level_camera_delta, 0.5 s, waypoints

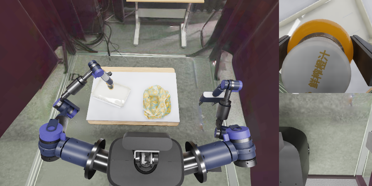R 502 1195 522, -1 100 2, 100 1 -1, 90. L -254 1169 716, 18 97 17, 66 1 -75, 60. Camera 1380, -1 89 46, 100 1 0

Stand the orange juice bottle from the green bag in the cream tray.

R502500501 L482547503499499500460
